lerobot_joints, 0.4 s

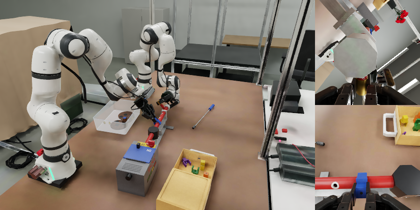R joints 69 11 -6 -133 -66 146 115, 327 -62 149, 62 4 -78, 6 -100 1, 22. L joints -47 31 21 -149 -116 74 35, 291 120 173, -6 -99 13, 76 4 65, 21. Camera 767 -1175 890, -31 83 -47, 94 35 0
{"right_j1.pos": 68.7, "right_j2.pos": 11.2, "right_j3.pos": -5.7, "right_j4.pos": -132.8, "right_j5.pos": -65.7, "right_j6.pos": 145.7, "right_j7.pos": 115.2, "right_grip.pos": 25, "left_j1.pos": -47.4, "left_j2.pos": 31.1, "left_j3.pos": 20.9, "left_j4.pos": -149.3, "left_j5.pos": -116.4, "left_j6.pos": 74.4, "left_j7.pos": 35.1, "left_grip.pos": 24}

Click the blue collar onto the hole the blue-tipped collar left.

{"right_j1.pos": 68.3, "right_j2.pos": 11.5, "right_j3.pos": -5.5, "right_j4.pos": -132.8, "right_j5.pos": -66.3, "right_j6.pos": 145.9, "right_j7.pos": 115.6, "right_grip.pos": 41, "left_j1.pos": -47.4, "left_j2.pos": 31.1, "left_j3.pos": 20.9, "left_j4.pos": -149.3, "left_j5.pos": -116.4, "left_j6.pos": 74.4, "left_j7.pos": 35.1, "left_grip.pos": 0}
